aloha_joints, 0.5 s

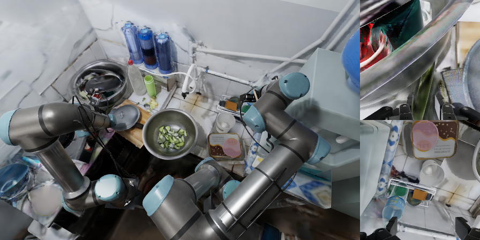R joints 45 -127 110 -94 -71 -41, 370 -350 426, 47 -1 -88, 1 100 0, 88. L joints 108 -63 127 -181 -103 -141, 524 534 17, 49 -8 -87, -37 -92 -13, 37. Camera -114 -50 1077, 49 3 -87, 6 -100 -1
[1.885, -1.106, 2.215, -3.151, -1.793, -2.466, 0.43, 0.786, -2.211, 1.917, -1.640, -1.237, -0.712, 1.00]

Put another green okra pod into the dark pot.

[1.887, -1.134, 2.207, -3.070, -1.804, -2.323, 0.32, 0.786, -2.211, 1.917, -1.640, -1.237, -0.712, 1.00]
